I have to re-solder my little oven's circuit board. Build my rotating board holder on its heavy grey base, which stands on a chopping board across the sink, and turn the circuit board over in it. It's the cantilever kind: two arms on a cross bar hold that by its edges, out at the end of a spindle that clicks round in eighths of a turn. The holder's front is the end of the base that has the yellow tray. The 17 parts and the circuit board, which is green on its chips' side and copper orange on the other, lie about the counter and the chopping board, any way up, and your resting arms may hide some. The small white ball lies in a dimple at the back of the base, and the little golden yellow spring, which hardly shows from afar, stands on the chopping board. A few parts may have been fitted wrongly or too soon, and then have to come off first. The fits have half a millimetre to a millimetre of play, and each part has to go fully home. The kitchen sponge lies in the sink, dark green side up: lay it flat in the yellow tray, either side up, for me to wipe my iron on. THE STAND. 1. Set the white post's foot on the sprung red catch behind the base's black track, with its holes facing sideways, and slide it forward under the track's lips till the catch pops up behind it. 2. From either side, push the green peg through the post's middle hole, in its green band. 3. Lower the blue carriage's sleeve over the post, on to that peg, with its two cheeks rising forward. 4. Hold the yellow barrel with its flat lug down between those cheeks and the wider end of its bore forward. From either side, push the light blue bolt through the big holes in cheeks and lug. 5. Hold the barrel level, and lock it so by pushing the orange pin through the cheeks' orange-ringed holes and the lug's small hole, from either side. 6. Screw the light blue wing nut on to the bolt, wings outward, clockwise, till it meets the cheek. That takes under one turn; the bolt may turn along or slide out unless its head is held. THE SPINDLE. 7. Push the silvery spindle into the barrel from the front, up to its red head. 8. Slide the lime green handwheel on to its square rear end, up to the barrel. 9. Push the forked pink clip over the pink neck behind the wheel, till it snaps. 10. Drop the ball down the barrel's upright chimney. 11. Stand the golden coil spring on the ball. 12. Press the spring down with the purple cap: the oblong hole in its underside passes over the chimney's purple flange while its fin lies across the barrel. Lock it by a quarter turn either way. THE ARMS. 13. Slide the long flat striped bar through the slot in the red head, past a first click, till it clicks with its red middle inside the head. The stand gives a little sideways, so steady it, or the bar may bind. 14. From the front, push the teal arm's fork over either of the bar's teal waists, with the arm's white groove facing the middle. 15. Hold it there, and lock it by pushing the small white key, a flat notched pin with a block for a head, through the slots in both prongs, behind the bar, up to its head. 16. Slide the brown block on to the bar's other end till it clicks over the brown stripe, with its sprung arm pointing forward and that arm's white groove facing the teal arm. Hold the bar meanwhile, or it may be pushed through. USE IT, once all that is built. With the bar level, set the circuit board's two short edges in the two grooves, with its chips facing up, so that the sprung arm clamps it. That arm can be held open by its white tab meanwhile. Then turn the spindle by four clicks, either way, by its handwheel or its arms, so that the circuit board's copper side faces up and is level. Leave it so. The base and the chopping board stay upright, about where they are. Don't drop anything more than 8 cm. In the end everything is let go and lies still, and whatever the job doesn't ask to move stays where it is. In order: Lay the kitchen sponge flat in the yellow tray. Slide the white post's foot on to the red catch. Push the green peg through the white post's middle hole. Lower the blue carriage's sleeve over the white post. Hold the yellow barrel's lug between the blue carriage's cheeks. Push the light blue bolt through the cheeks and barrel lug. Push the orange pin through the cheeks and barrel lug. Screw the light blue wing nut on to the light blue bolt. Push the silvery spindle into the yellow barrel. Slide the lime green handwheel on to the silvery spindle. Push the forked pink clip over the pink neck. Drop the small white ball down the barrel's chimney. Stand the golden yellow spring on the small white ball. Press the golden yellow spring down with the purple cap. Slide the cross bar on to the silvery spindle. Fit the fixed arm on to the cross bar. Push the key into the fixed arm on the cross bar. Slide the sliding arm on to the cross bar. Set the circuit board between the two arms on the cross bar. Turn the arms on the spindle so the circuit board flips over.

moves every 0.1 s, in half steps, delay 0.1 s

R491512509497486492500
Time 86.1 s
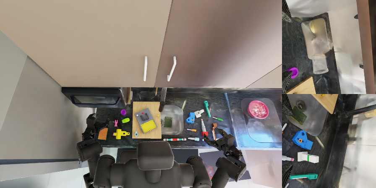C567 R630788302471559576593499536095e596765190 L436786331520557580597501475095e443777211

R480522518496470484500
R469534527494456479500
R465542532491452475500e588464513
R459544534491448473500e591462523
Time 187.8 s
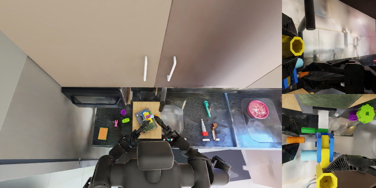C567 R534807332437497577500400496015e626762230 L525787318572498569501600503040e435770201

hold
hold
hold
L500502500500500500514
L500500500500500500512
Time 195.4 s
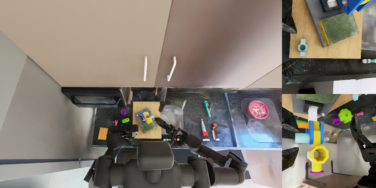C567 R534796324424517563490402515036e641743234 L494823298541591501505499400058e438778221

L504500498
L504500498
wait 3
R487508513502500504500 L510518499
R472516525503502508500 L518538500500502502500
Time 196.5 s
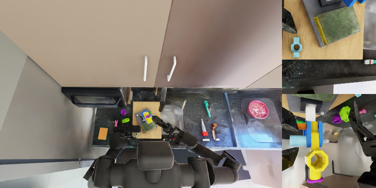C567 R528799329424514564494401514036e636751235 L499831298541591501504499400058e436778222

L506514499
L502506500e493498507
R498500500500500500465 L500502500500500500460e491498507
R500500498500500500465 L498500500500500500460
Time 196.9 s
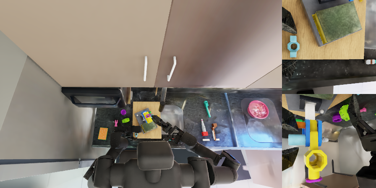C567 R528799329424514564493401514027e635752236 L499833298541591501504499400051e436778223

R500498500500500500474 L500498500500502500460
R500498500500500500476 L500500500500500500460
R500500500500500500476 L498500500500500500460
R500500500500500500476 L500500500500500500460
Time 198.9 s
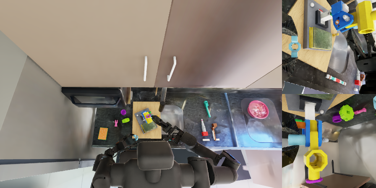C567 R528799329424514564493401514025e635752236 L498818287572549550554505416045e439753178

L498512462485478453490
L501512468479480452490e494494499
L506506479475482454490e479500508
L512510479470488457490
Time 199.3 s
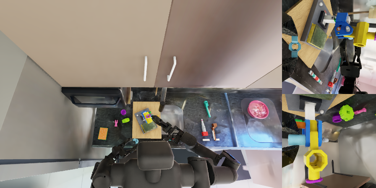C567 R528799329424514564493401514025e635752236 L498819282577530556563474427045e440750175

L517504486466490457490
L516502494464490459490
L516498502462490464490e480508516
L517500504460492464490e472508519
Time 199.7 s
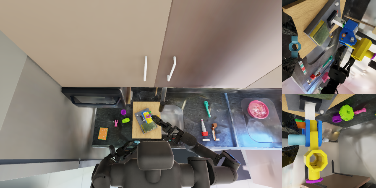C567 R528799329424514564493401514025e635752236 L501819280580521556556438445045e438751177

L517498506458494466490
L515496513457492468490
L510492519457492470490
L508492521457490472490
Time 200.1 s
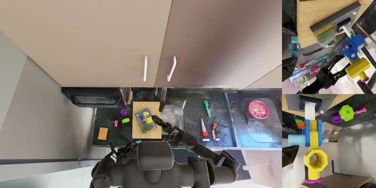C567 R528799329424514564493401514025e635752236 L505819281582519554539412473045e435754180

L507492525457490474490
L507490527455488474490
L503490534455488474490
L501488534455486476490e500524524
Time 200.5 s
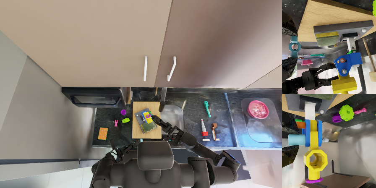C567 R528799329424514564493401514025e635752236 L507817285582522553521403508045e436758184

L500488538456486478490e496520524
L501488532453488477490
L500484538453486477490
L498482542454484479490
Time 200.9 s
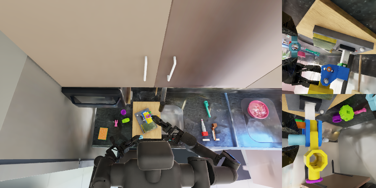C567 R528799329424514564493401514025e635752236 L507815292580527553503409542045e436762188

L498480544454484479490e489508515
L498476544453484477490e483504516
L499470546453484477490
L497464551453484477490
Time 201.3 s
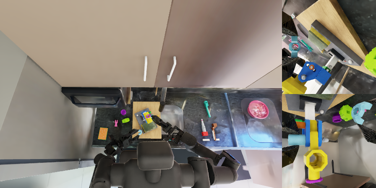C567 R528799329424514564493401514025e635752236 L506811301578534552483431571045e436764191

L492456557455484476490
L486450564457484476490e497522534
L494452563466488479490e496526543
L506458556474492484490
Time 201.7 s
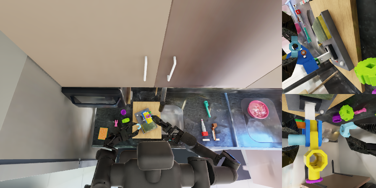C567 R528799329424514564493401514025e635752236 L503804312579538549465461585045e438768196

L518470538489496491490
L524482524
L517496508
L508496503
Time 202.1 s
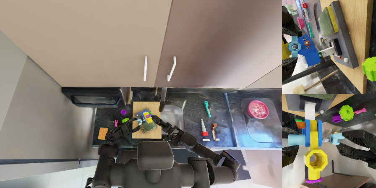C567 R528799329424514564493401514025e635752236 L506800317579537548463467587045e439772201

hold
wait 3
L504498504500498500490
L508496503500496500490
L508494501
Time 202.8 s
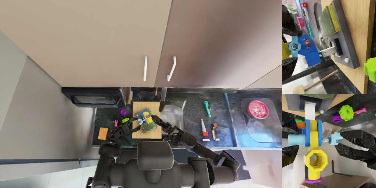C567 R528799329424514564493401514025e635752236 L507800318578537550461467586045e440772201

L510498501
L510502503e489500507
L511500505e487500507
L510500503
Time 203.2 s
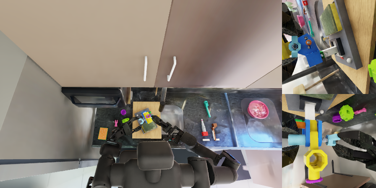C567 R528799329424514564493401514025e635752236 L509799319578537550461467586045e440772202

L511498505
L511498505
L511498505
L513500505
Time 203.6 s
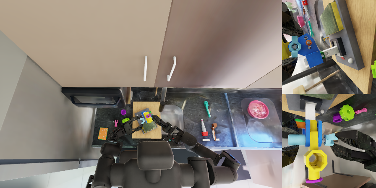C567 R528799329424514564493401514025e635752236 L511799319578537550461467586045e440773203

L511500505
L506500503e490500505
R498500496 L500500500
R495500494 L500500500
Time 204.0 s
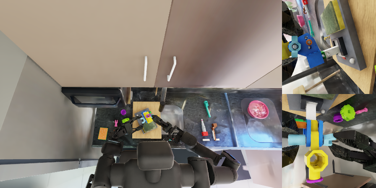C567 R528799330425514564493401514025e635752236 L512799320578537550461467586045e440773204

R496500496
R498500496
R498500496
R498500496 L500500502515500507490
R498500496 L500500502529500513490
R498500496 L500502498536498515490
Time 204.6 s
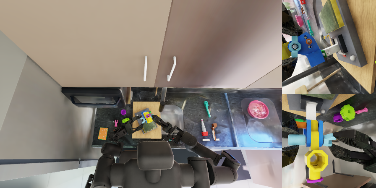C567 R528799330425514564493401514025e635752236 L512799321577536554463456582045e438772203

R498500496 L500502498536498515490
R498502496 L498502498534500515490e475486490
R498502496 L498502498534500517490e478488496
R498500496 L500502500534500517490
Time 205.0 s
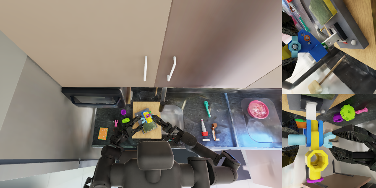C567 R528799329425514564493401514025e635752236 L512799321572529563469432567045e435770201

L500502500534500515490
L500502500534500515490
L498502498534498515490
L498500498534498515490
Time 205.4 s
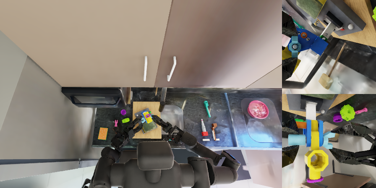C567 R528799329425514564493401514025e635752236 L512799321569520569478415547045e433769200

L498502500534500515490
L500502500536500516490
L500500502536500516490
L500500502534500515490
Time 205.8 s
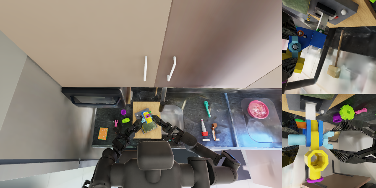C567 R528799329424514564493401514025e635752235 L512799320567510573489403523045e433768199

L500500502534500515490
L500500502534500515490
L500500502534500515490
L502500504534498515490
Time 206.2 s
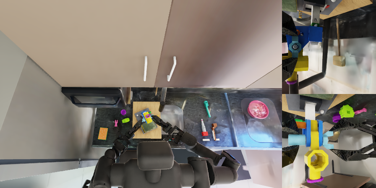C567 R528799329424514564493401514025e635752235 L512799320567498574500400498045e434769200

L502500504534498515490e517510506
L500500504536500515490
L500500504536500515490
L500500504534498515490
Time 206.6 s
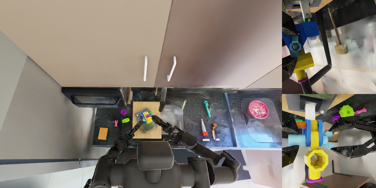C567 R528799329424514564493401514025e635752235 L512799320568487572511405472045e437771202

L500498504534498517490
L500498504534500517490
L500500504536500515490
L500500504536500515490
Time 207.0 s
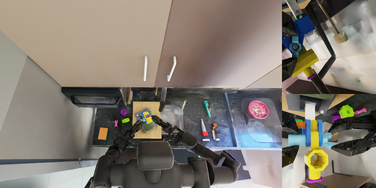C567 R528799329424514564493401514025e635752235 L512799320570477568522417449045e439773205

L502498504534498515490
L502498504534498515490
L502500504536500515490e508516535
L503500506536500515490e504516542
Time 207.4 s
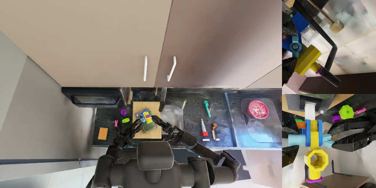C567 R528799329424514564493401514025e635752235 L512799320572468561531435430045e442776209

L503500506536500516490
L502498504536500516490
L502500504536500516490
L502500504555500523490e522520562
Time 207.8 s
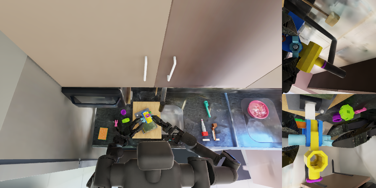C567 R528799329424514564494401514025e635752235 L512798320575465556536449421045e443778213

L500500500500500500490
R502504502 L500500500500500500490
R502500504
hold
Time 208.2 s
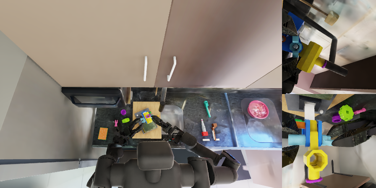C567 R528799329424514564493401514025e635752235 L512799320575466557536450422045e443778213

hold
hold
L500498500500500500516
L500498500500500500516
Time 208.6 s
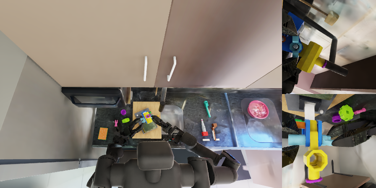C567 R528799329424514564493401514025e635752235 L512799320575466557537450422045e443778213

L500498500500500500514
L498504500500500500507
L498504500
hold
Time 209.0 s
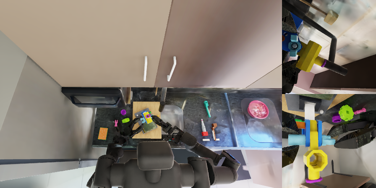C567 R528799329424514564493401514025e635752235 L512798320575466556536450421060e443778213

hold
hold
L496500498498502504500
L492500497497504506500
L487500495497506508500
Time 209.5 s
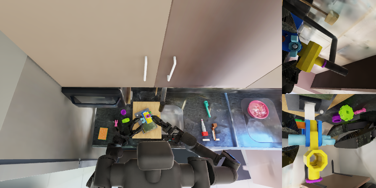C567 R528799329424514564493401514025e635752235 L512798320577468556536450421060e441777213

L487502493495506511500
L491502495497504506500
L496500496
L502502496
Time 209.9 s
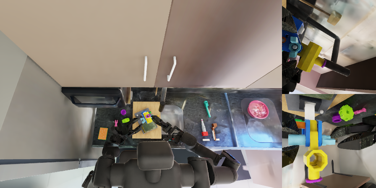C567 R528799329424514564493401514025e635752235 L510798320579472554536451421060e436775213

L502502496
L502502498
L500502498
hold
L502500498500502502500e498500500
L506498499497506506500e496498500
L508494503495512511500e492496501
L503492506494516517500e488496503
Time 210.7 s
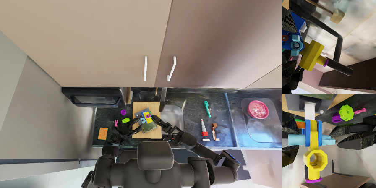C567 R528799329424514564493401514025e635752235 L512798319583477551534450421060e435775213

L498494504494516521500e486496503
L492494503494514523500e486494501
L488500501492512523500e486494501
L484502502494508521500e488496501
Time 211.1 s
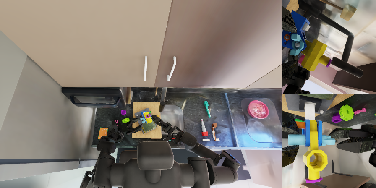C567 R528799329424514564493401514025e635752235 L511799319591493541533450420060e433774213

L488500503495504513500e494498501
L494500503e498500500
L496500502
hold
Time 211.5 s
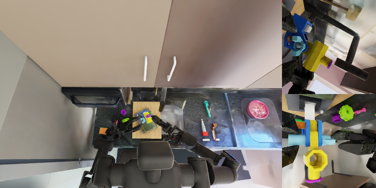C567 R528799329424514564493401514025e635752235 L510799319592499539533450420060e433774213

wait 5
L508500503506496499500
L515500507512492497500
L519502504510490495500
L518504502508492497500
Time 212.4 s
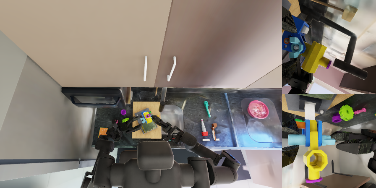C567 R528799329424514564493401514025e635752235 L511799320590495544537455419060e435775212

L510502501504496498500
L506502499
L502500498500500500460
L502500498502500500460
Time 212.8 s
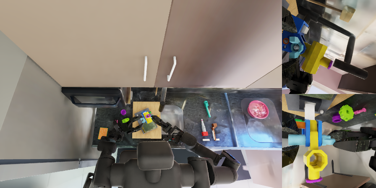C567 R528799329424514564493401514025e635752235 L512799321589494546539456419053e438775211

L502500500500500500460
L502500500500500498460
L502500500500500500460
L502500500500500500460
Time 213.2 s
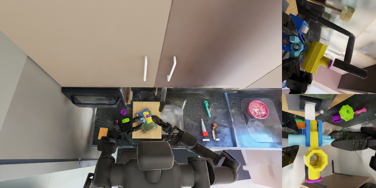C567 R528799329424514564493401514026e635752235 L512799320589494546539456419045e437775211

L502500500498506504490
L502500500497510506490
L500500500499510506490
L500500500499508506490
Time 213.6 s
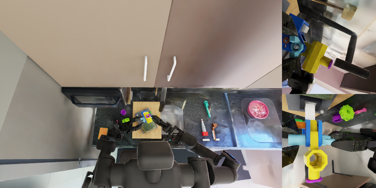C567 R528799329424514564493401514026e635752235 L513799321591497542536456418045e435775213

L500500500498506504490e481496514
Le487496507
hold
hold
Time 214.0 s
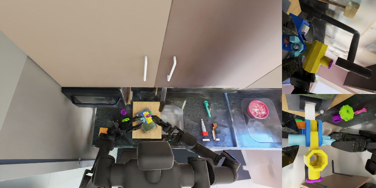C567 R528799329424514564493401514026e635752235 L513799320592499539535456417045e433775214

hold
L502500500519498506490
L502500500538498514490
L500500500542500518490
L500500500542500518490
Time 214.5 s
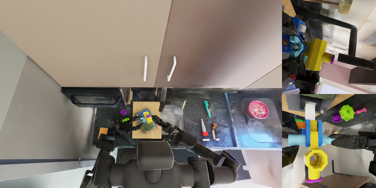C567 R528799329424514564493401514025e635752235 L513799321592499540538474411045e434775214

L500500500542500518490
L504500502542500518490
L506500503544500518490
L506500503544498518490
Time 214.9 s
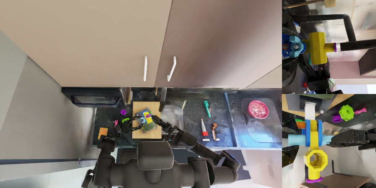C567 R528799329424514564493401514025e635752235 L513799321592499539539513409045e436776216

L504500502542498518490
L500500500542500518490e496504520
L498502498542500520490e492502523
L498500500544500520490
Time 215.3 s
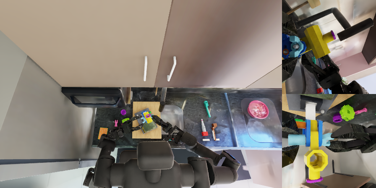C567 R528799329424514564493401514025e635752236 L513799321592499540536546419045e437777219

L498500500544500518490
L498500502542500518490
L498500502542500520490
L498500502544500520490
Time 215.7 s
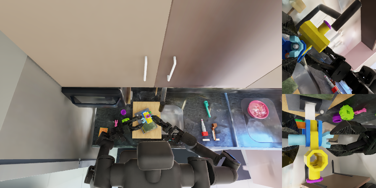C567 R528799329424514564493401514025e635752235 L513799320592499540528573438045e438778223

L498500502544500518490e502502518
L498500502544500518490e497502514
L498500502544500520490
L496500502542498520490
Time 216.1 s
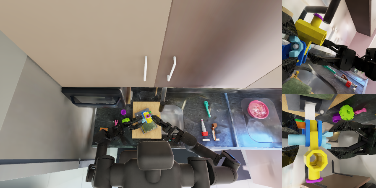C567 R528799329424514564493401514025e635752235 L513799320592498539517592465045e439779226

L496498502542498520490e493498495
L496498502544498520490e475492492
L498500500544500522490
L500500502542500522490
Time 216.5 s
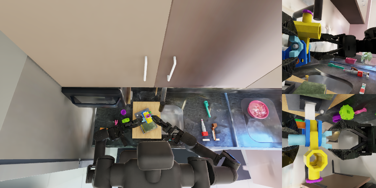C567 R528799329424514564493401514025e635752235 L513799320592498540504600496045e439779225

L500500500500500500490
L500500500500500500490
L500502500508500503490
L498498500507500505490
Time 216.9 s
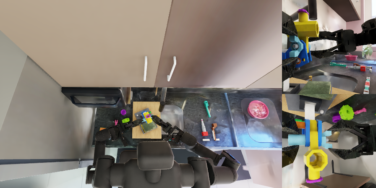C567 R528799329424514564493401514025e635752235 L513799320592498539501600503045e439779224

hold
hold
hold
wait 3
R500500500500500500514 L498500502500500500514
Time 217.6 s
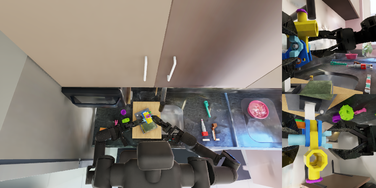C567 R528799329424514564493401514025e635752235 L513799320592499539500600503045e438779224

R500500500500500500511 L498500502500500500512
R502500500500500500509 L500500500500500500511
R502502502 L502500500500500498505
hold
